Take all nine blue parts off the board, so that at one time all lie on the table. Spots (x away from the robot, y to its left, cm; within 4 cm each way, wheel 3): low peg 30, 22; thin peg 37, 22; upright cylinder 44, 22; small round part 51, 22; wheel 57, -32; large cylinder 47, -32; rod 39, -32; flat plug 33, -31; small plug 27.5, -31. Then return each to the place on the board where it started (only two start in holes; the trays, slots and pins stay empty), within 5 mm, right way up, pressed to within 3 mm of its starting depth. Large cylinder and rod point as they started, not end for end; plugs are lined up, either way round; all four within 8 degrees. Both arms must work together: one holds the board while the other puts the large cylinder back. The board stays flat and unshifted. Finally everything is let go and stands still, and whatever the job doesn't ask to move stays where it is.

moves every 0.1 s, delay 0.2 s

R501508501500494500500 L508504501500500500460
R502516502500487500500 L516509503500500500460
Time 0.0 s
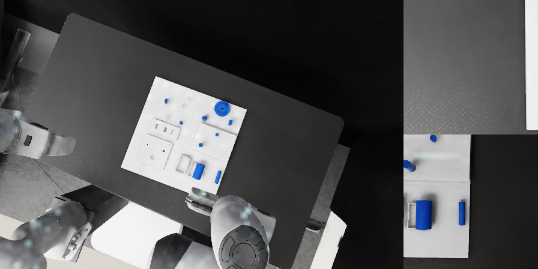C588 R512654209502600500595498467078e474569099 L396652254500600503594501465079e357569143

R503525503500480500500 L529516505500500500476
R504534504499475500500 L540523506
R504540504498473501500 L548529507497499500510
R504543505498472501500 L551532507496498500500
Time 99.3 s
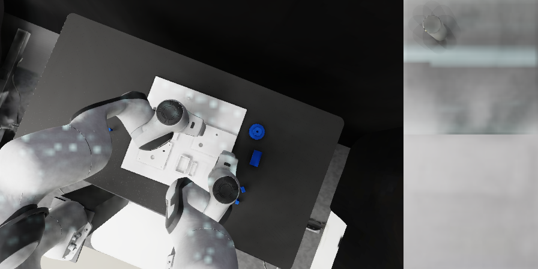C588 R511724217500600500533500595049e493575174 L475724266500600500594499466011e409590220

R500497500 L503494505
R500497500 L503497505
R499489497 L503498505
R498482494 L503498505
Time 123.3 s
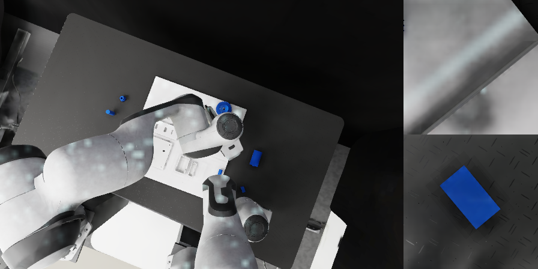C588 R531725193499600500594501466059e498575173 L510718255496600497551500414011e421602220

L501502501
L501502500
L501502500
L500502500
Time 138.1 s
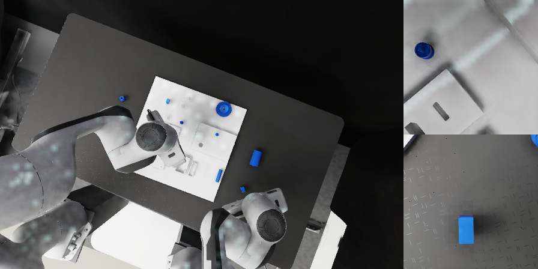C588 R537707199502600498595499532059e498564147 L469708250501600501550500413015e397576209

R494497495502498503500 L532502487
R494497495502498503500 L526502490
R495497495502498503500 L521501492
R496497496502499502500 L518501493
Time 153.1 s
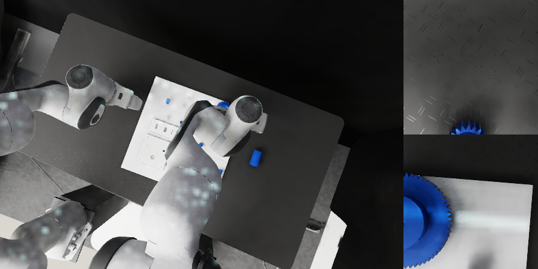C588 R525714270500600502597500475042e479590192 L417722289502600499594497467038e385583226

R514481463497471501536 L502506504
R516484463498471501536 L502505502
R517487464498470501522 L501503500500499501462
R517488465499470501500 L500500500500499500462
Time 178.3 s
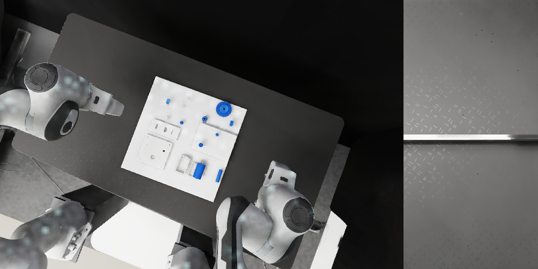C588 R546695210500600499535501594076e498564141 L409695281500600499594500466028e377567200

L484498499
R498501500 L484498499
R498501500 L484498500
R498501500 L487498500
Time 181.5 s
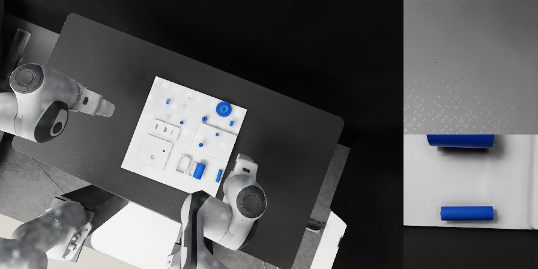C588 R521703215498600500532501595076e494564149 L403694281500600500594499466028e375566198

R496515504
R495515504499501498500
R497514504
R499513503
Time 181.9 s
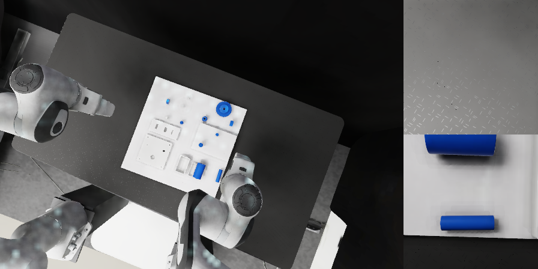C588 R519704215498600500532501595076e493565150 L403694281500600500594499466028e375566198

R502512503
R503511503
R503511503
R503511503
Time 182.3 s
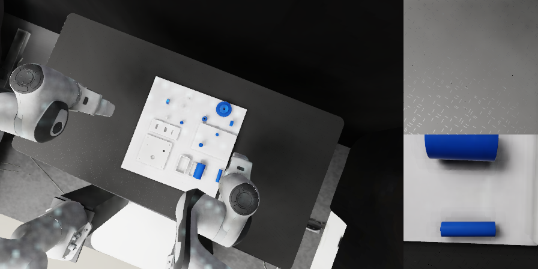C588 R518705216498600500532501595076e492565151 L403694281500600500594499466028e375566198

R503511502
R503509501
R504505502
R504501503
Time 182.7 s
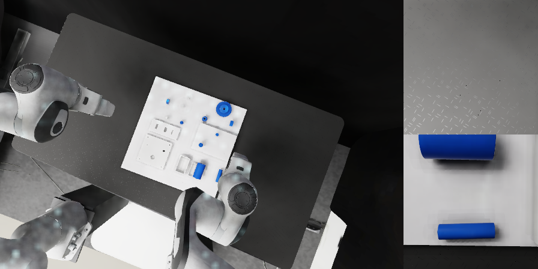C588 R518707216499600500534500594076e492565154 L403694281501600500594499466028e375566198

R503498503
R501497502
R500497500
R499498499
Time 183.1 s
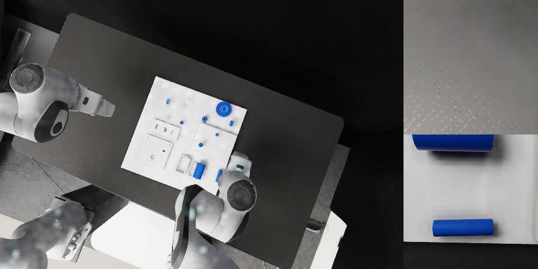C588 R519708216500600499533501594076e491566157 L403694280501600500594499466028e375566198

R499498498
R499498498
R499498498
R499498498
R499498498
R499498498
R499498499
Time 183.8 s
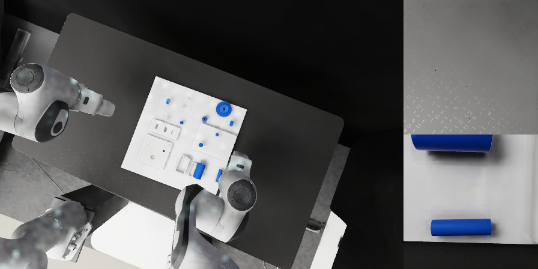C588 R519708217500600499533501594076e491566157 L403694281501600500594499466028e375566198

R499498499
R499498499
R499498499
R499498499
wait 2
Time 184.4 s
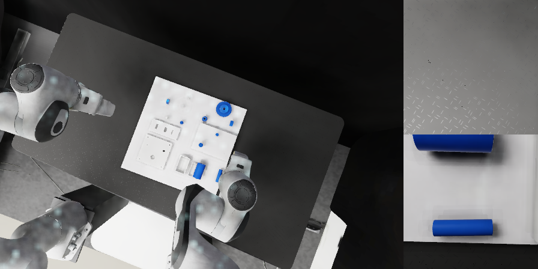C588 R519708216500600499533501594076e491566156 L403694281501600500594499466028e375566198

hold
hold
hold
hold
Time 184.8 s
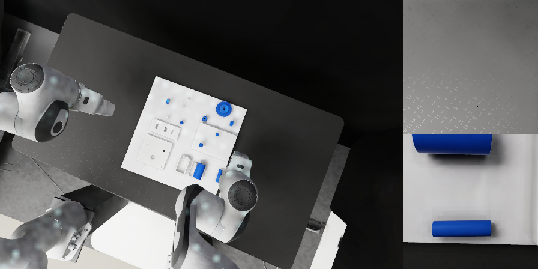C588 R519708217499600499533501594076e491566156 L403694281501600500594499466028e375566198

hold
hold
hold
R497504502
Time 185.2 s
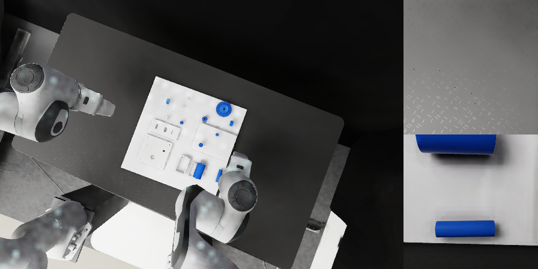C588 R518708216499600499533501594076e491566156 L403694281501600500594499466028e375566198

R492509503
R488515505
R485520506501499498500
R487525506500499497500
R491531505499499496500
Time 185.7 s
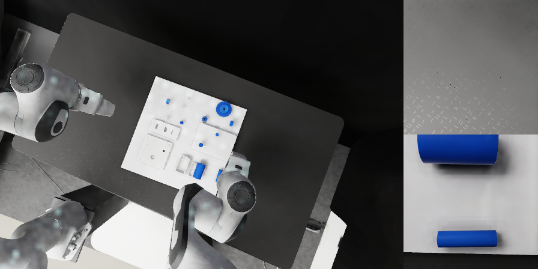C588 R517708216497600500533501594076e491566156 L403694281501600500594499466028e375566198

R497534504498499496500
R501535504498499496500
R503530505498499497500
R504527507498500497500
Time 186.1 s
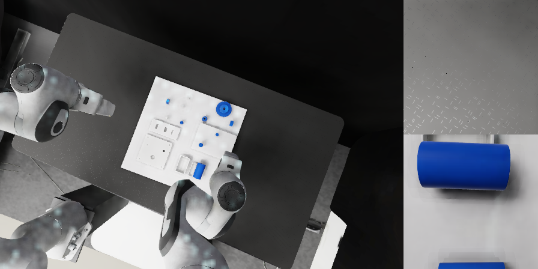C588 R511713217497600501532500595076e488568161 L403694281501600500594499466028e375566198

R504525508
R504524508
R504523508
R503522506
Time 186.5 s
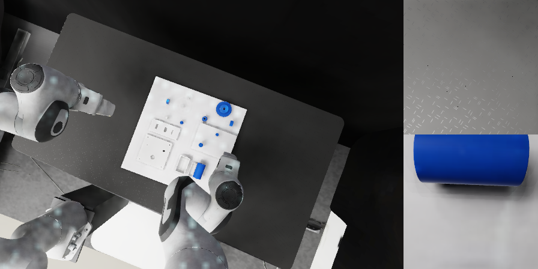C588 R511717216498600501532500595076e488570167 L403694281501600500594499466028e375566198

R502522504
R501521504
R501518505
R502516506
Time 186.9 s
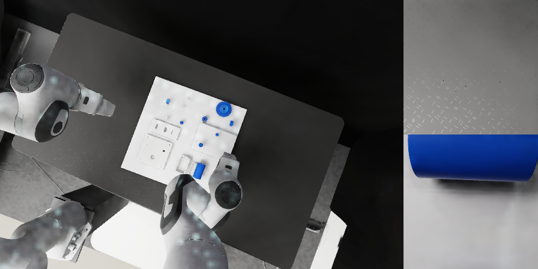C588 R511719216498600501532500595076e488572170 L403694281501600500594499466028e375566198

R502514507
R502514507
R502514507
R502514506
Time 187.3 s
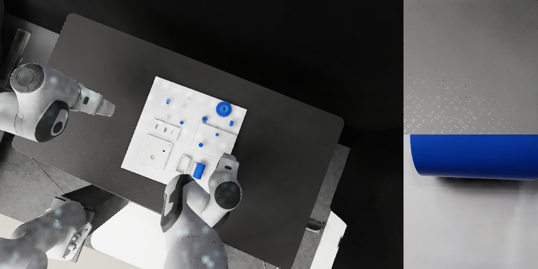C588 R511721215499600500532500595076e489572171 L403694281501600500594499466028e375566198

R501512503
R501509500
R501505499
hold
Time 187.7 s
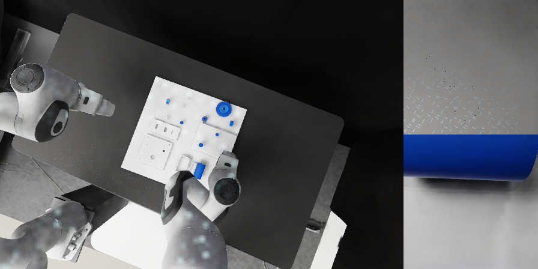C588 R511723217500600500532500595076e489575174 L403695281501600500594499466028e375566198

R499497499
R499496499
R499496499
R499496499
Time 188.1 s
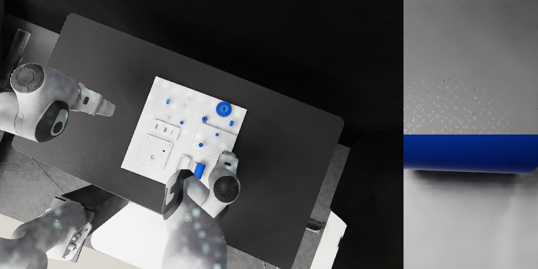C588 R512725217500600499532501595076e489576176 L403695281501600500594499466028e375566198

R499496499
R499496499
R499496499
R499496499
R499496499
R499497498
R499498497
R499499496
R499500496
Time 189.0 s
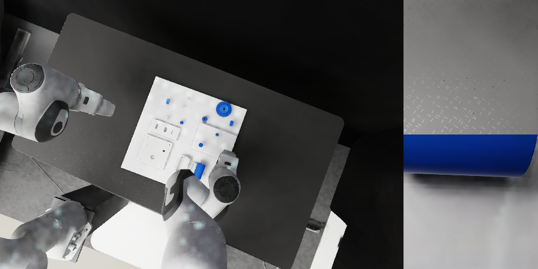C588 R512724218500600500532500595076e489576176 L403695281501600500594499466028e375566198

R499500498
hold
hold
hold
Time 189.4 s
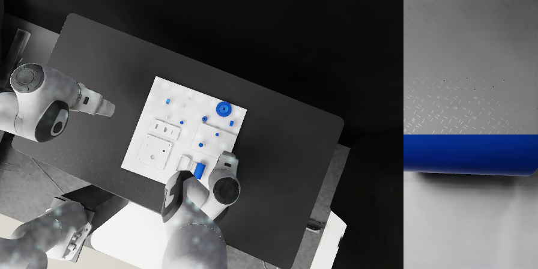C588 R512724217500600500532500595076e489575175 L403695281501600500594499466028e375566198

R499500500500500501460
R499500500500500501460
R500500500500500500460
R500500500500500500460
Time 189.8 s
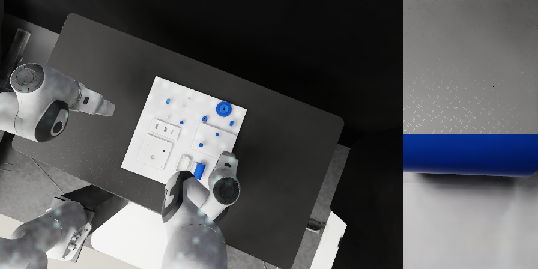C588 R511724217500600500532500595056e489575175 L403695281501600500594499466028e375566198

R500500500500500500460
R500500500500500500460
hold
hold
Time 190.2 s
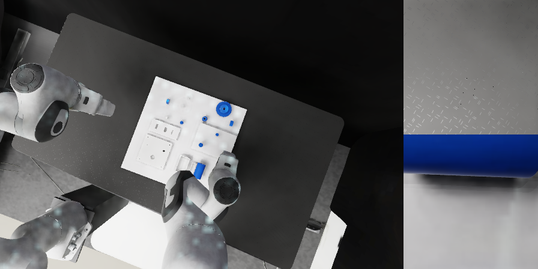C588 R511724217500600500532500595049e489575175 L403695281501600500594499466028e375566198

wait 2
R500497500
R500495500
R499493499
R498491497
R497494495
R496497495
R496500496
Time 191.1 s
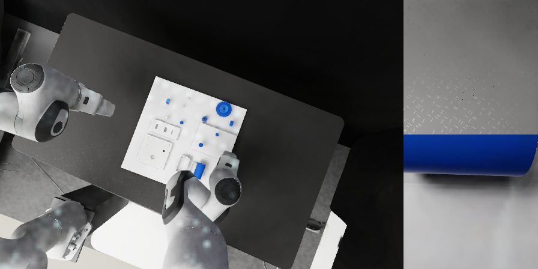C588 R512723217499600500533500595049e489574174 L403695281501600500594499466028e375566198

R497501497
R498501499
R498501500
R498501500
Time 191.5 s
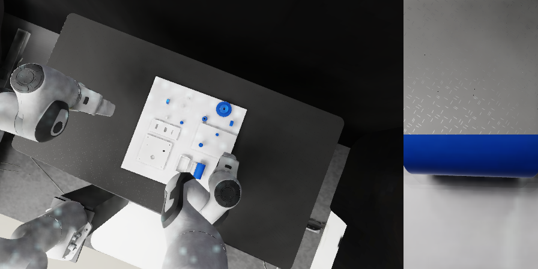C588 R511722215499600500533500595049e489573172 L403695281501600500594499466028e375566198

R498501500
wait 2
R500503500
R501505500
R502506500
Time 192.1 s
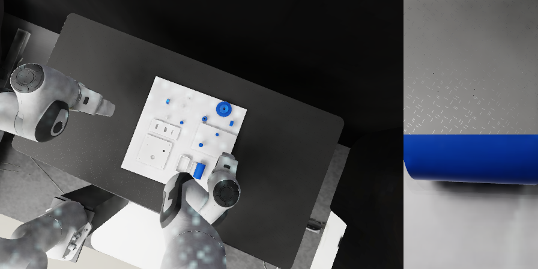C588 R510722215499600500532500595049e488573173 L403695281501600500594499466028e375566198

R502508500
R502508501
R504508501
R505508501
R505508500
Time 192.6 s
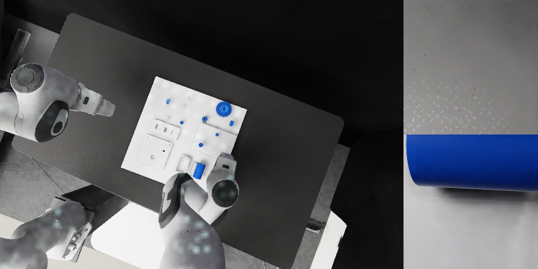C588 R509722215499600500531501595049e488573173 L403695281501600500594499466028e375566198

R505508500
R505508500
R505507500
R504506501
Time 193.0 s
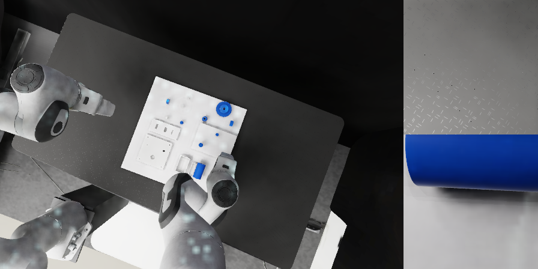C588 R510722215499600500531500595049e488574173 L403695281501600500594499466028e375566198

R502504502
R500502504
R500500505
R500500505
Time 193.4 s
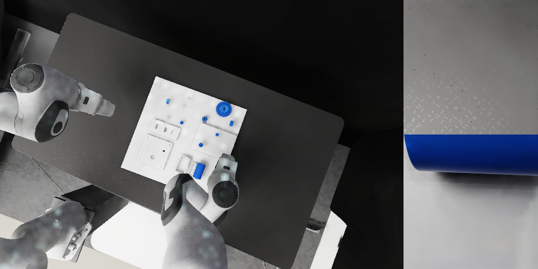C588 R511724214500600499532501595049e489575174 L403695281501600500594499466028e375566198

R500500503
hold
hold
R500496500
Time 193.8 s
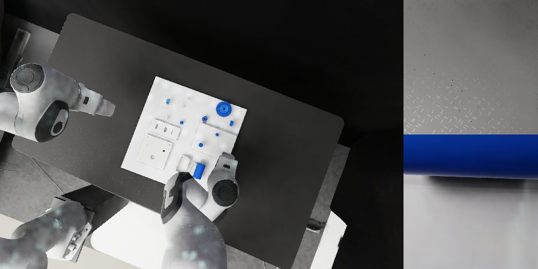C588 R511724216500600500532500595049e489575175 L403695281501600500594499466028e375566198

R500491502
R500491501
R498492501
R496494500
R496496499
